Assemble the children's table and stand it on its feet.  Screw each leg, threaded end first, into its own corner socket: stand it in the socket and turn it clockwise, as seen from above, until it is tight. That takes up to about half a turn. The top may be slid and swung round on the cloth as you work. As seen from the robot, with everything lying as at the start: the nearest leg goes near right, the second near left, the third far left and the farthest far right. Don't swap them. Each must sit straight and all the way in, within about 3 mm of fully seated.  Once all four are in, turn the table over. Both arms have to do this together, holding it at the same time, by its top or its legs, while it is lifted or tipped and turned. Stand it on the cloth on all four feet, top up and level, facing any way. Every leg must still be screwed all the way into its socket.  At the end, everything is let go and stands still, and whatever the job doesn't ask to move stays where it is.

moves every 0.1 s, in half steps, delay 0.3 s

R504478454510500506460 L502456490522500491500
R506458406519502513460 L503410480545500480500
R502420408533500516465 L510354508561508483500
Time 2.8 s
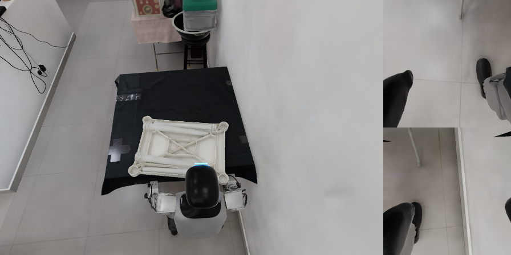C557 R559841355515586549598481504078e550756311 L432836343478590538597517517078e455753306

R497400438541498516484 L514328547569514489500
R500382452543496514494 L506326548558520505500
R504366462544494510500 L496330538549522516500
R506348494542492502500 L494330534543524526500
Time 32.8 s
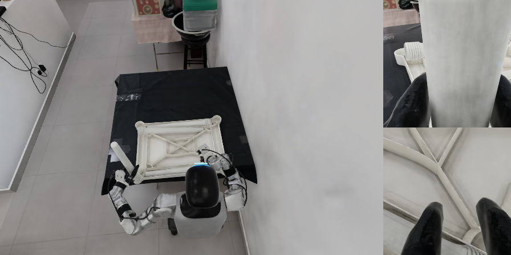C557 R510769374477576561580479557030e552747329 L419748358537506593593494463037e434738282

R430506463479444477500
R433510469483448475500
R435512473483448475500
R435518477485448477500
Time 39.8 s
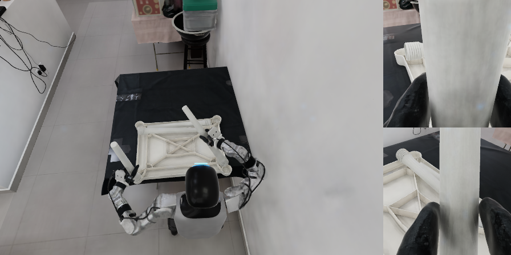C557 R511722385440530574572479566033e574725329 L419748358537505593593493464037e434738282

R621452441538532546490
R607470431534530538490
R590496416529526529490
R576510407525524525490
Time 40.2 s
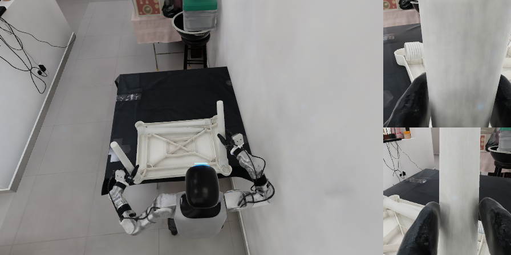C557 R534714381454500589589500546033e579735307 L419748358537505593593493464037e434738282

R541506436517514513490
R505494468512502501490
R484490491504494496490
R488500495
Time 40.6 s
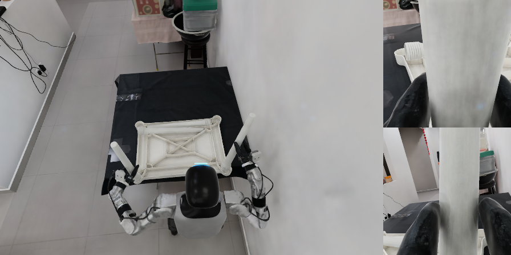C557 R552714369475479595595516528033e570746286 L419748358537505593593493464037e434738282

R488502495
R488504495
R490504496
R492502498
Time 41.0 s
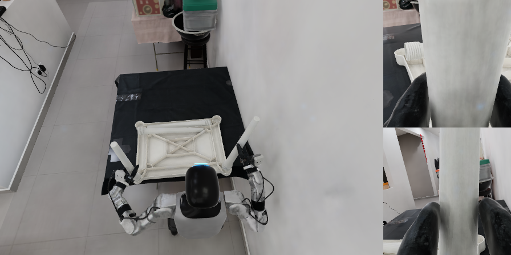C557 R553713367476475594595514528033e568747283 L419748358537505593593493464037e434738282

R494502500
hold
hold
hold
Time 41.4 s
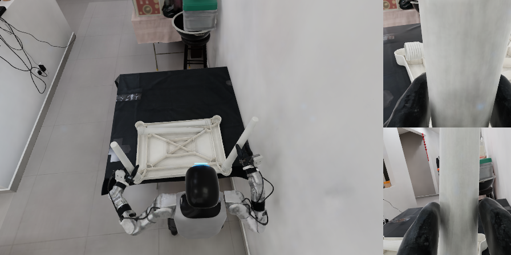C557 R552713367475476594595514529033e568747282 L419748358537505593593493464037e434738282

hold
R498508496502500496490
R494516494502502494490
R496522496502502492490
R496520498502502492490
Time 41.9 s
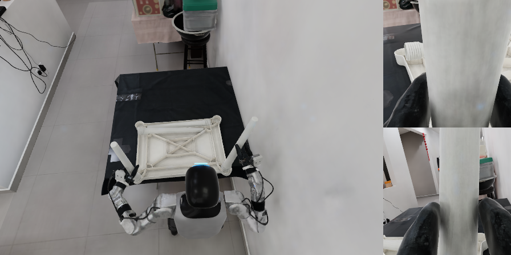C557 R551713367474476593594514530033e568747282 L419748358537505593593493464037e434738282

R506516504
R516516511
R514514511
R506512506502502496490e504496498
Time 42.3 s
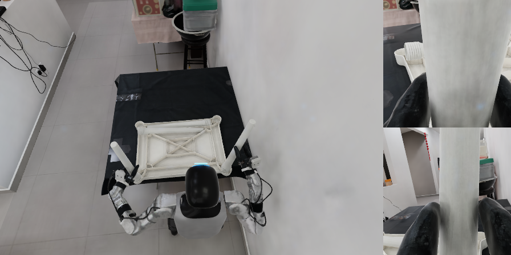C557 R551716366474475593595511530033e565748281 L419748358537505593593493464037e434738282

R490514494504502490490e493498486
R479514483509502484490
R469516477509502482490
R465520474507502480490
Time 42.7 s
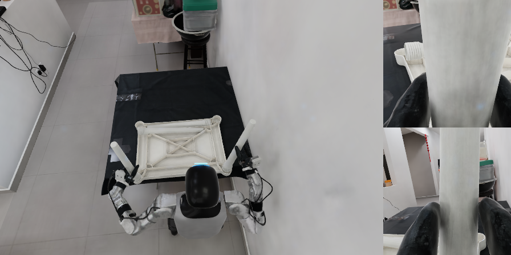C557 R551717366473473592595509531033e565748281 L419748358537505593593493464037e434738282

R469528479505502482490
R473536483501502486490
R480546491496502492490
R486558497490502494490e481496481
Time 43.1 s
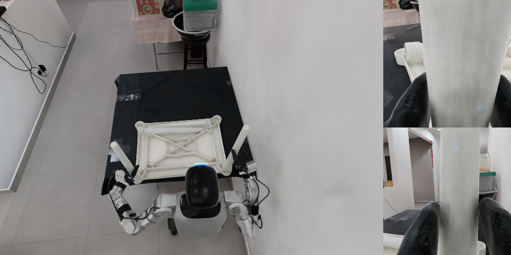C557 R546717362471466589595498531033e560749277 L419748358537505593593493464037e434738282

R492562504486514495490e473496479
R496564510480528497490
R497556514476538501490
R493546514472538499490
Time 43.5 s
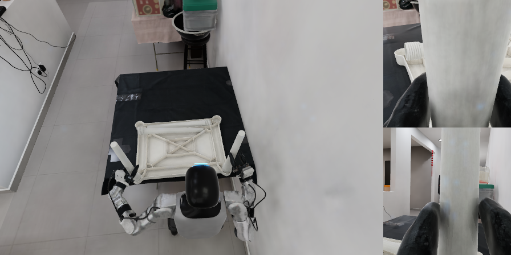C557 R543717358472458586596491527033e554750274 L419748358537505593593493464037e434738282

R492498500496522498490
R490494500500508498490
R494500500
R494498500
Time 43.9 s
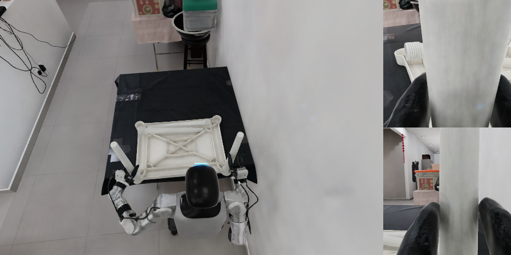C557 R544726361491469595600494507033e547750271 L419748358537505593593493464037e434738282

R496498500
R496498498
R496498498
R496498500
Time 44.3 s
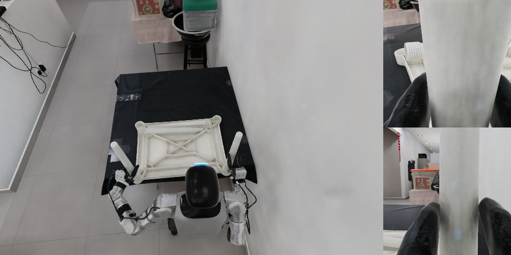C557 R544726361493469595600494505033e546750270 L419748358537505593593493464037e434738282

hold
hold
hold
hold
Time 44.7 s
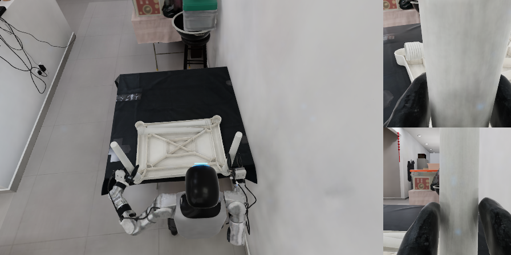C557 R544725361493469595600494505033e546750270 L419748358537505593593493464037e434738282

R500500500500500500523
R500500500500500500523
R500500500500500500519
hold
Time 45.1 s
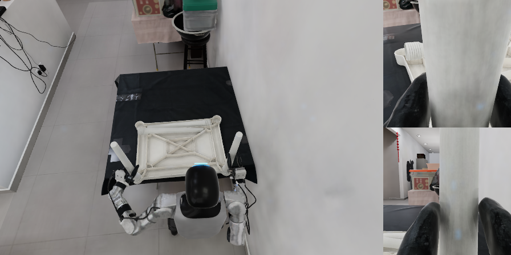C557 R544725361494469595600494505034e546750270 L419748358537505593593493464037e434738282

R495524516482470497500
R491546532464438494500e619482535
R486564537452420490500e643470559
R488568536451422488500
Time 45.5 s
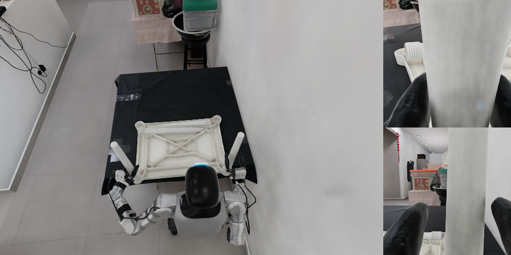C557 R543726361491470595599493508055e548749271 L419748358537505593593493464037e434738282

R491548518466424490500
R496528502478422495500
R508512496490452502491
R512504499496482502491
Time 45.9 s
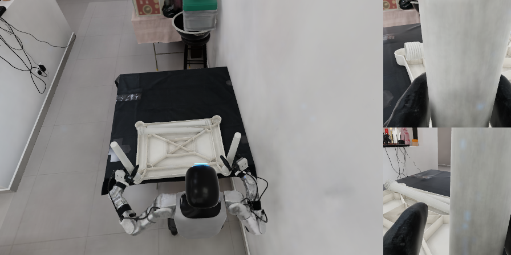C557 R536736364443496582582492557055e568745281 L419748358537505593593493464037e434738282

R512498501500500502460
R510494504502502502460
R510494502500502502465
R508494502500502500465
